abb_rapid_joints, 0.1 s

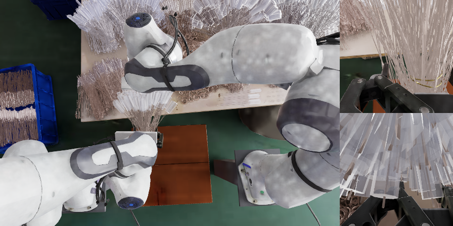R joints 23 24 29 -112 3 128 51, 333 101 129, -26 7 -96, 6 100 6, 44. L joints -72 -14 -6 -170 78 140 33, 173 97 102, 67 -4 -74, -4 -100 1, 81. Camera 71 4 950, 19 -1 -98, -4 -100 0
T_ROB_R: MoveAbsJ [23.4,24.4,29.2,-112.4,3.1,128.0,50.7], vmax, fine, tool0;
T_ROB_R: g_MoveTo 44.1;
T_ROB_L: MoveAbsJ [-72.3,-13.5,-5.6,-170.2,78.3,140.2,33.2], vmax, fine, tool0;
T_ROB_L: g_MoveTo 81.2;

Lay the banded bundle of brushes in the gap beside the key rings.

T_ROB_R: MoveAbsJ [23.3,27.0,29.2,-108.0,2.1,119.6,47.9], vmax, fine, tool0;
T_ROB_R: g_MoveTo 44.6;
T_ROB_L: MoveAbsJ [-67.0,-12.5,-1.7,-167.1,85.8,140.1,35.5], vmax, fine, tool0;
T_ROB_L: g_MoveTo 43.0;
